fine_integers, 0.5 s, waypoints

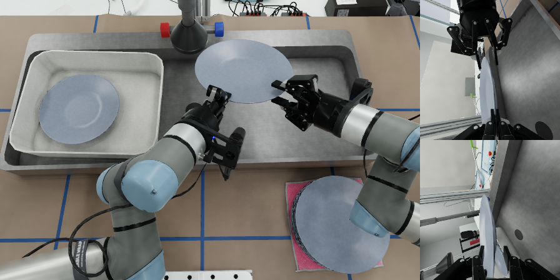R 522 -186 245, 62 66 -42, -44 -15 -89, 41. L 506 -63 251, 77 -45 -45, -46 11 -88, 4. Camera 193 -13 801, 35 -2 -94, -2 -100 2
52155,-18614,24457,-17810,9436,-3439,4053,50593,-6267,25077,-13012,19541,-12934,376

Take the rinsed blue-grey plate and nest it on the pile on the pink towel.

52249,-18677,24540,-17796,9432,-3447,52,50596,-6261,25104,-13006,19537,-12948,0
